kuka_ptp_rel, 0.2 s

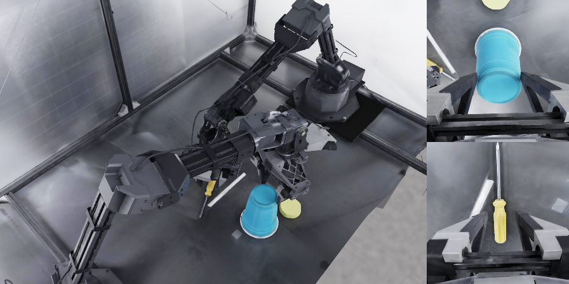R joints -6 30 -3 6 52 -36, 34 43 37, -8 19 -98, 89 46 2, 36. L joints -18 29 -26 0 93 0, -138 9 153, 3 11 -99, -96 29 0, 56. Camera -390 471 912, 45 -47 -76, -72 -69 0

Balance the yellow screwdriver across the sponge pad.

R: PTP_REL {A1 -0.25, A2 0.35, A3 -0.05, A4 0.41, A5 -0.15, A6 -0.63}
R: GRIP(35.3)
L: GRIP(47.8)
